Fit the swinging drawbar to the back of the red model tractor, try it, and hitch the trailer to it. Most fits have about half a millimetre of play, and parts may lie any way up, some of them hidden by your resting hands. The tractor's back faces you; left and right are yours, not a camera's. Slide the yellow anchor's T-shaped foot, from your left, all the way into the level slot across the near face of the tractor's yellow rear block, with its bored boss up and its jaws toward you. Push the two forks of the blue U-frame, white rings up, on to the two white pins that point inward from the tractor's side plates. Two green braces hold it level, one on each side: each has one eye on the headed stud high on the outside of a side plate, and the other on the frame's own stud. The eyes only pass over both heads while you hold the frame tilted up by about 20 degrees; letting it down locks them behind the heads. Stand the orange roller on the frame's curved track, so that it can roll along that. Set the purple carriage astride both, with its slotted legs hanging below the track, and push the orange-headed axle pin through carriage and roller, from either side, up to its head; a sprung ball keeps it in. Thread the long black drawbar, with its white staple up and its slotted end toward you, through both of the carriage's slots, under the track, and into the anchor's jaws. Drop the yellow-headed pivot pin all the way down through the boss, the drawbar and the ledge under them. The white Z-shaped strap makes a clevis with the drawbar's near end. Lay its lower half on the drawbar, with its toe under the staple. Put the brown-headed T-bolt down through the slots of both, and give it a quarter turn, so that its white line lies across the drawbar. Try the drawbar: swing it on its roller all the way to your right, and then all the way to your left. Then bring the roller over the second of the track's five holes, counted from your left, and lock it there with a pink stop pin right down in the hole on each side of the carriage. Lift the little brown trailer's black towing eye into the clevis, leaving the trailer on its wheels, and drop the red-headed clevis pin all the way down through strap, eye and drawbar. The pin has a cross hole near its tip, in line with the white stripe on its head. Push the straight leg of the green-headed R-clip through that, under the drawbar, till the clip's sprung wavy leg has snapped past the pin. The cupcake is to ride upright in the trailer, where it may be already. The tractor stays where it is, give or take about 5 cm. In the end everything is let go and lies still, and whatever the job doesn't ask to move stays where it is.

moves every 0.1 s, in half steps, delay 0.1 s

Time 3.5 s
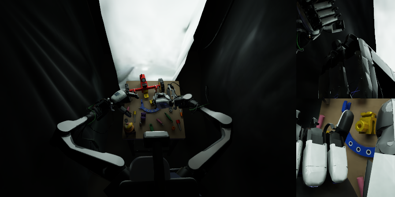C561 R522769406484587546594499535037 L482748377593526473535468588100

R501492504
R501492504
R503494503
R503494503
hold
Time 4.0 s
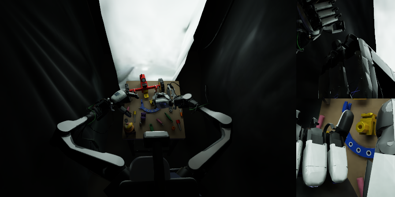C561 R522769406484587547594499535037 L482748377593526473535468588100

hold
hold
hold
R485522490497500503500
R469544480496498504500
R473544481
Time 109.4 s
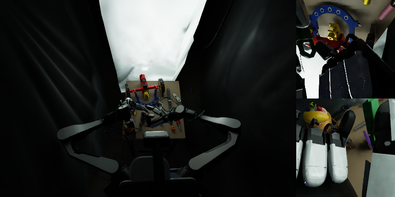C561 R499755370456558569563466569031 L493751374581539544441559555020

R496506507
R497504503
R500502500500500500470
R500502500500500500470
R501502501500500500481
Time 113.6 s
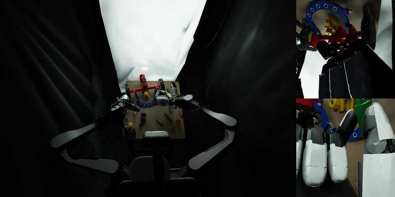C561 R530766413498586551599493515011 L484751375582551527451538578028

L504514518513530521500
R496502499 L504516518514530520500
R496500499 L504516518514528520500
L503516517513528521500
L504514516513530521500
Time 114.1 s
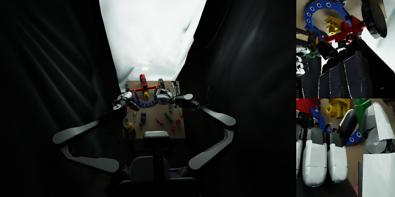C561 R530766413498586551599494515011 L484754379575564514467519592028

L504514518513530521500
L504516518514528520500
L504516518514528520500
L504516516513528521500
L504516516513528521500
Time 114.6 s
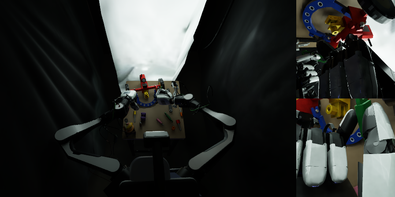C561 R529766413498586551599494515011 L484758383564577505488503599028

L504516516513528521500
L504516516513528521500
L503516517513528521500
L503516517513528521500
L504516516513528521500
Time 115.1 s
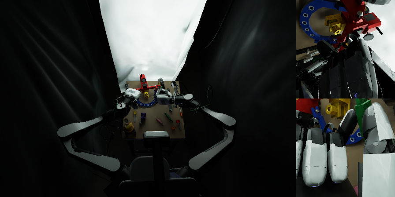C561 R529766413498586551599494515011 L484761387549587501513492599028

L505516517513528521500
L505516517513528521500
L504516516514528523500
L504516516514528523500
L504518516513528521500
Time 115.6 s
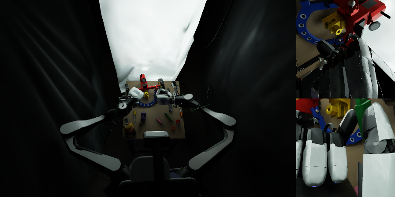C561 R529766413498586551599494515011 L484764391530595503538485591028

L504518516513528521500
L501518516513528521500
L503518514513528521500
L503518514514528523500
L503518514514528523500
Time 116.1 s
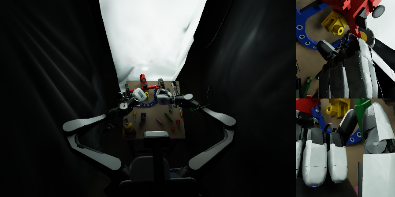C561 R529766413498586551599494515011 L484767395513599510562484577028

L503518514513528521500
L501518516513528521500
L501518516514528523500
L501518516514528523500
L503518514513528521500
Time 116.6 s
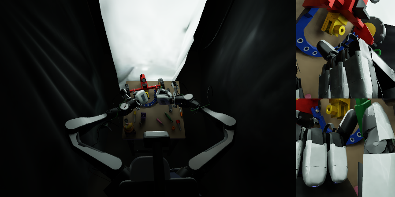C561 R529766413498586551599494515011 L485770399497597522581490558028

L503518514513528521500
L501518516513528521500
L501518513511526520500
L501516513511522517500
L501514510508518514500
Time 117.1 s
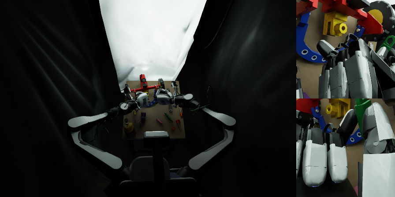C561 R529766413498586551599494515011 L485773403486592536593500536028

L501514510508518514500
L500514511510520516500
L498514510508518514500
L499510504504510507500
L499506501
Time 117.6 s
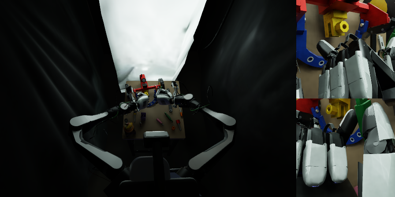C561 R529766413498586551599494515011 L485775405482588544597508524028

hold
hold
hold
L499516507
L498526513500498500500
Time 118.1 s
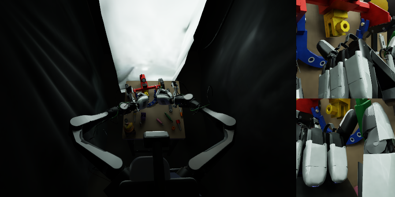C561 R529766413498586551599494515011 L485776405482587545597508524028

L500532511
L501530507
L501522504496498499500
L499518504
L500514508
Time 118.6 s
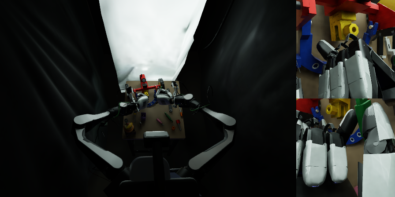C561 R529766413498586551599494515011 L485782408482588543596507526028

L499516507
L499518507
L499516504
L500508503
hold
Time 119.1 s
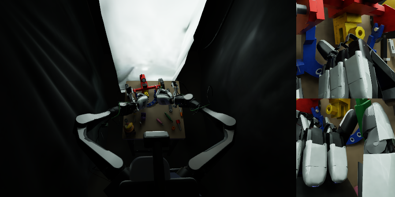C561 R529766413498586551599494515011 L484784409482588543596508526028

L501500501500500500470
L500500500500500500470
L501500501500500500482
L499500501500500500488
L499498501501500501488
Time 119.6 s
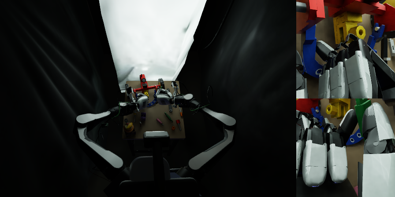C561 R529766413498586551599494515011 L484785409482589543596507525016

L499500501501500501488
hold
hold
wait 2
L499494501487498496490
L496488504475498491490
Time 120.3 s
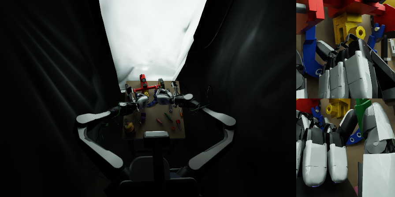C561 R529766413498586551599494515011 L485785409482590540596507526016

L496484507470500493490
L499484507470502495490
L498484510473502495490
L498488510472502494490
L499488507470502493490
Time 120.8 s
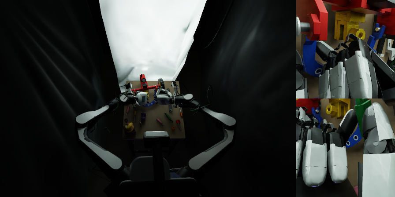C561 R529766413498586551599494515011 L485783408489599513597508524015

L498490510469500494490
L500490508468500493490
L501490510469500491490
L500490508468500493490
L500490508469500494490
